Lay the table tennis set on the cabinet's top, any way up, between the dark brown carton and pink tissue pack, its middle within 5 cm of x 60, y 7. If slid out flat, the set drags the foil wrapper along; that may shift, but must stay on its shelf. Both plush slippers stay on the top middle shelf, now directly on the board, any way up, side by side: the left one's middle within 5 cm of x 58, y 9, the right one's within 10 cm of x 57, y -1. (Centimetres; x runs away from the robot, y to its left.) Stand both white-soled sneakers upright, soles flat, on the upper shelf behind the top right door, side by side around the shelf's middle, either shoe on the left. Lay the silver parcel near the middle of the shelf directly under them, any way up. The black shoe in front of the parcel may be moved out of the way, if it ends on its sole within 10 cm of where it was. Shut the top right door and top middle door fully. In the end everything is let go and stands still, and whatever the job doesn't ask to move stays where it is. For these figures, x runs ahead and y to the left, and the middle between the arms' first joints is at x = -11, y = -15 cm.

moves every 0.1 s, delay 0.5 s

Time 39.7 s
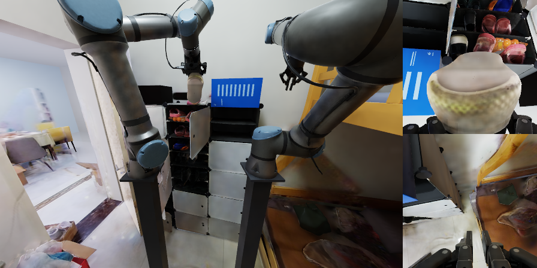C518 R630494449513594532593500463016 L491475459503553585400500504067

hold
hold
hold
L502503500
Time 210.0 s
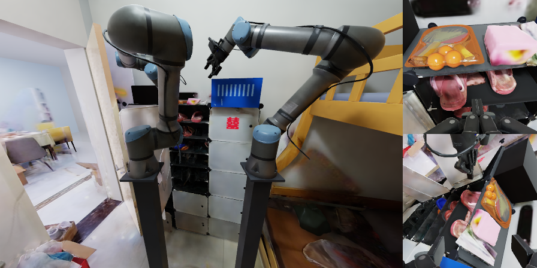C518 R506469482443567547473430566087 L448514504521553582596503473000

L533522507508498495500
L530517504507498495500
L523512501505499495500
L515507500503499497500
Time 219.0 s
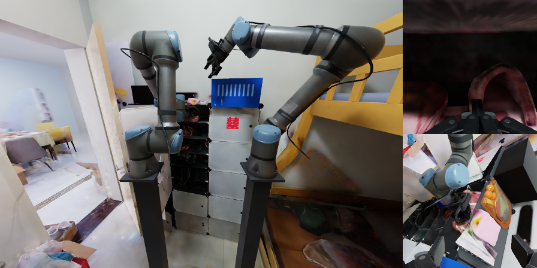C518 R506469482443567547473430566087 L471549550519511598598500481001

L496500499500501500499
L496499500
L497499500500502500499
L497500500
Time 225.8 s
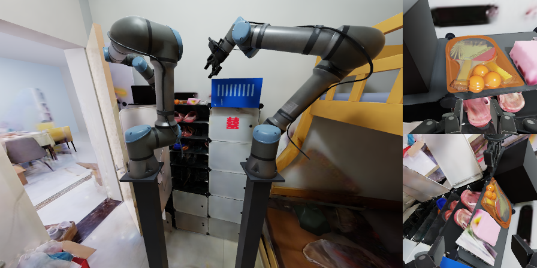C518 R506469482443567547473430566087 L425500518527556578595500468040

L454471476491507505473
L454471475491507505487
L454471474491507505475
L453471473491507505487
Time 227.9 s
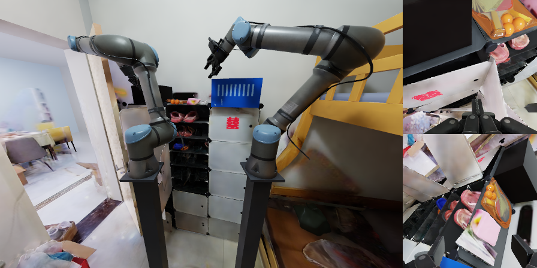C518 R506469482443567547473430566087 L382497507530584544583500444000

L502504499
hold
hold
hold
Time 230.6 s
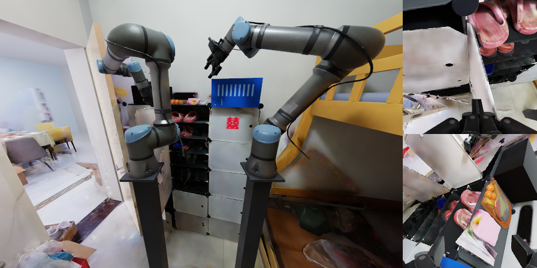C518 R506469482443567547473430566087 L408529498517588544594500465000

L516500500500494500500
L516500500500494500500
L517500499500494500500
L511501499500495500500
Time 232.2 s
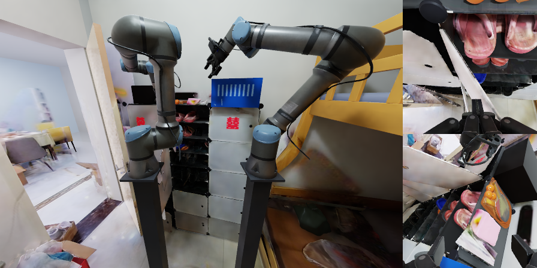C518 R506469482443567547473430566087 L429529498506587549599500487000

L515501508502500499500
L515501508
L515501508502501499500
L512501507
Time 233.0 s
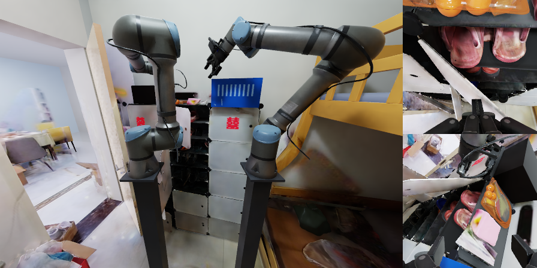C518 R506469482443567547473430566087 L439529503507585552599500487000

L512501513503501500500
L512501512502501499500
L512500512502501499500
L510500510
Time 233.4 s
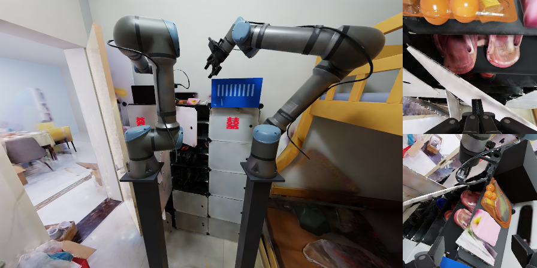C518 R506469482443567547473430566087 L444530506508584554599500485000

L508501510502501500500
L506501510
L505501510502501500500
L505501510
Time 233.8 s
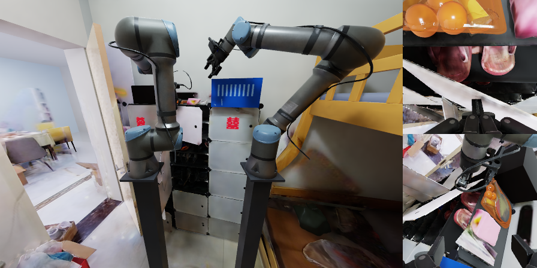C518 R506469482443567547473430566087 L448530510510582557599500483000

L505501508502500499500
L505501508
L504501507502500500500
L504501506
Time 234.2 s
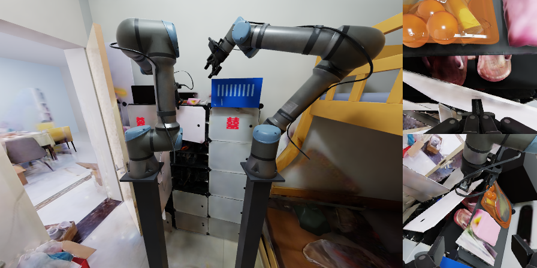C518 R506469482443567547473430566087 L451530513511581558598500482000

L503501506501501500500
L503501505
L502500505
L502501505501500500500
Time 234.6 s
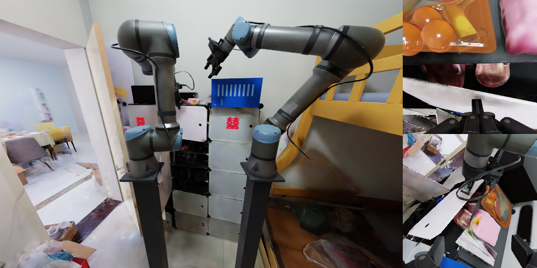C518 R506469482443567547473430566087 L452530516511579560598500482000

L501501504
L502501504
L502501503
L502501503
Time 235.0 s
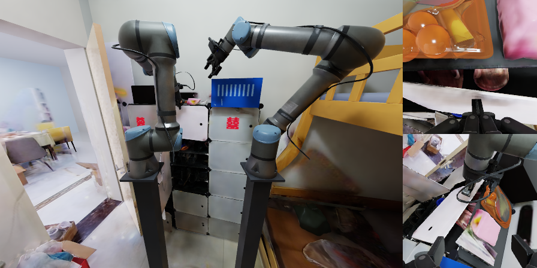C518 R506469482443567547473430566087 L454530518512579561598500481000

L501501503501500500500
L501501503
L501501503
L502500502
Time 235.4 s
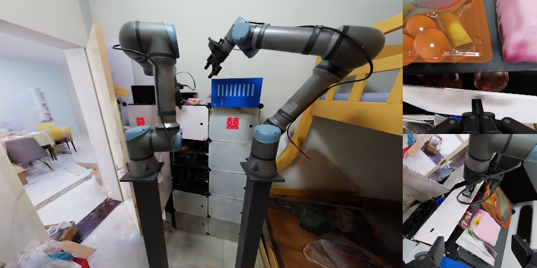C518 R506469482443567547473430566087 L454530519512578562598500480000

L501500503
L501501503
L501501503500500499500
L502501503
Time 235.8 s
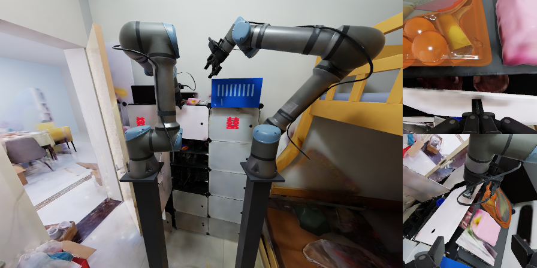C518 R506469482443567547473430566087 L455530520512577562598500480000

L501500503
L500501502
hold
hold
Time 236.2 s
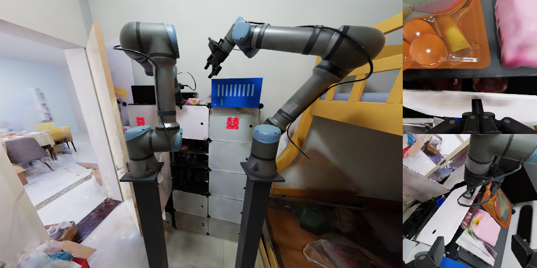C518 R506469482443567547473430566087 L455530521512577562598500480000

hold
L500501501
L500500502
L501500502
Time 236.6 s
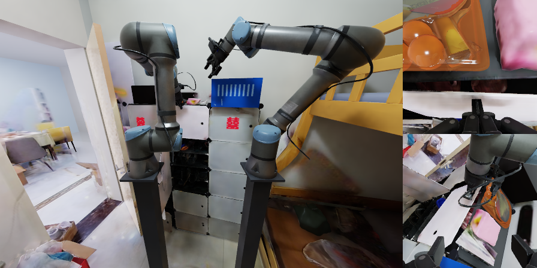C518 R506469482443567547473430566087 L456530522513577562598500480000

L501499503
L501500502
L501500502
L501500501
L501500502
L501500503
L501500502
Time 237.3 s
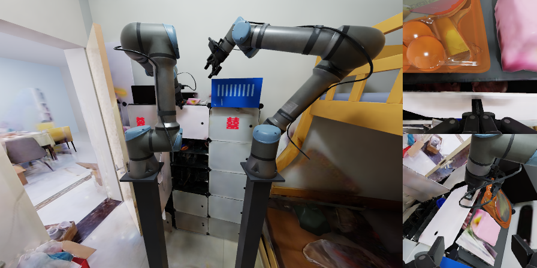C518 R506469482443567547473430566087 L456530522513577562598500480000

L501500502
L500499502
L501500502
L500500500
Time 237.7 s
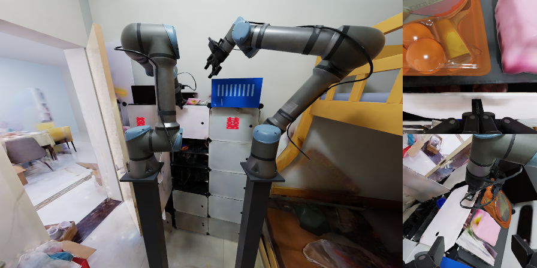C518 R506469482443567547473430566087 L456530523513577562598500480000

hold
L500500499
hold
hold
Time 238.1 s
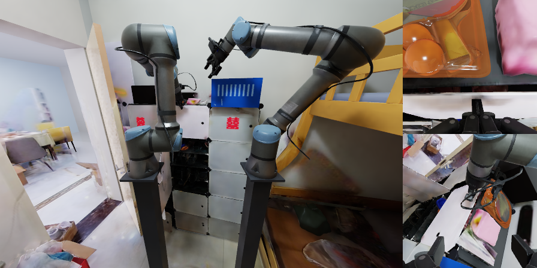C518 R506469482443567547473430566087 L456530524513577562598500480000

L493485486
L487470472
L484460463500500500514
L486462466501501500510
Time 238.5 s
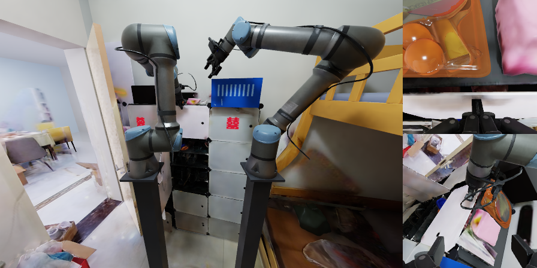C518 R506469482443567547473430566087 L456530523513577562598500480000

L488466472501501500528
L489468476501500500516
L491469478500500500538
L491468478500500500524
L491468478500500500539
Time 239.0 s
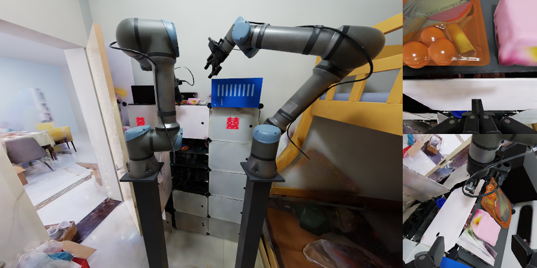C518 R506469482443567547473430566087 L453522516513577562598500480000

L491468478500500500526
L491469478500500501539
L491468478500500501527
L494480486500500500519
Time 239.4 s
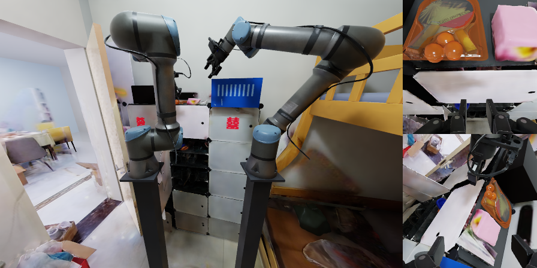C518 R506469482443567547473430566087 L448509506513577563598500480036

L497490494500500500510
hold
hold
hold
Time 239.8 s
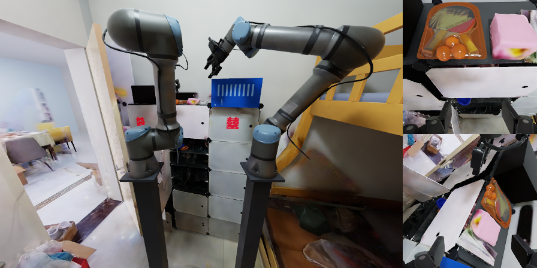C518 R506469482443567547473430566087 L445498498513577563598500480073

hold
hold
hold
hold
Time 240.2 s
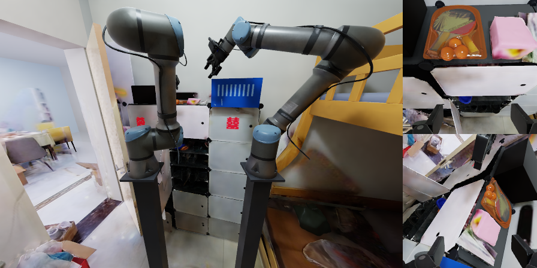C518 R506469482443567547473430566087 L444494495513577563598500480087

hold
hold
hold
hold
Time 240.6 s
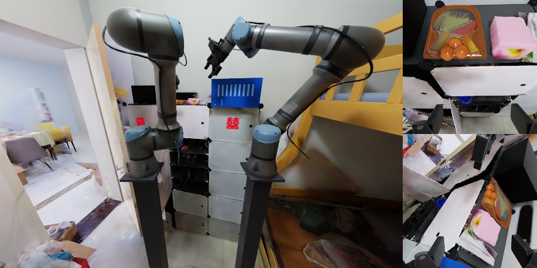C518 R506469482443567547473430566087 L444494495513577563598500480087

hold
hold
hold
hold
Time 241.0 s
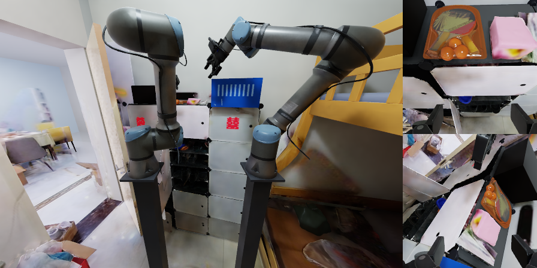C518 R506469482443567547473430566087 L444494495513577563598500480087

done
